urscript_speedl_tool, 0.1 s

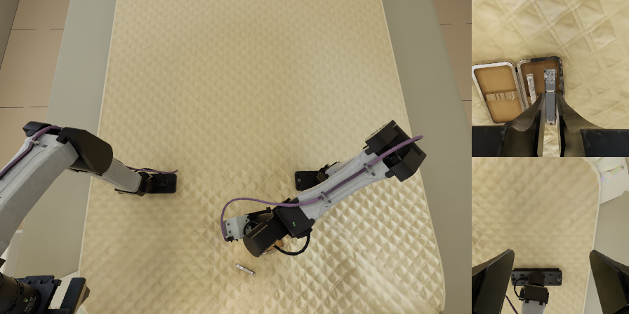R -351 532 -148, -1 88 -47, -100 -2 -3, 87. L 67 792 -8, -43 90 -5, -19 -4 98, 12. Camera 852, 0 97 26, 100 0 0

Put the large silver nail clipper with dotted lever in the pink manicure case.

speedl(in_tool([0.000, 0.000, 0.000, 0.00, 0.00, 0.00]), a=5) # right
rq_move(0) # right
speedl(in_tool([-0.079, 0.023, 0.035, 0.11, 0.01, -0.15]), a=5) # left
rq_move(255) # left
